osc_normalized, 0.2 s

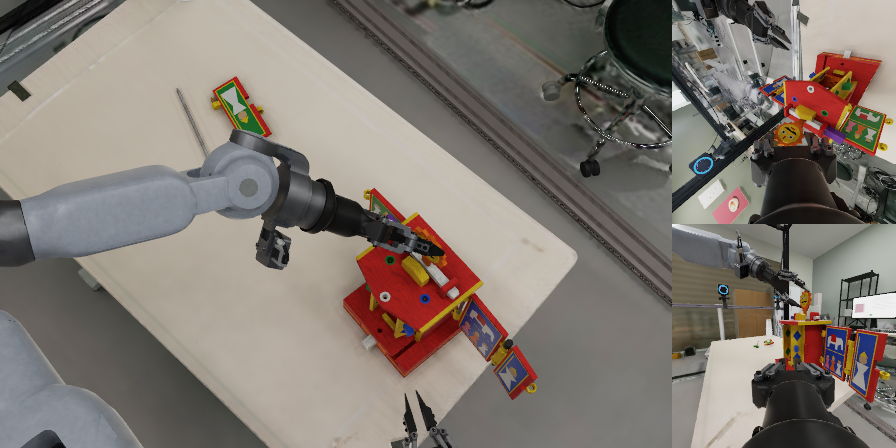R 377 127 123, 47 88 -9, 88 -47 0, 16. L 505 249 272, 57 -59 -57, 5 72 -69, 64. Camera 106 -6 1335, 28 31 -91, 74 -67 0

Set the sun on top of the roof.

[0.000, 0.000, 0.000, 0.000, 0.000, 0.000, 0.66, -0.003, -0.004, -0.005, 0.000, 0.000, 0.000, 0.01]
